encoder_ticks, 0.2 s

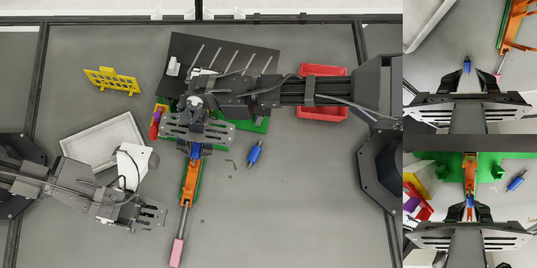R joints -11 32 -9 16 70 84, 38 13 63, -26 5 -96, -18 -98 0, 21. L joints -17 7 29 0 54 -94, -95 144 45, 0 0 -100, -21 -98 0, 43. Camera -146 -1 780, 30 0 -95, -1 -100 0
1927,2411,1948,2229,2841,3003,21,1856,2131,2382,2047,2658,978,43

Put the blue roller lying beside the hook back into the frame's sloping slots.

1929,2415,1950,2229,2834,3001,0,1857,2154,2404,2047,2619,981,44
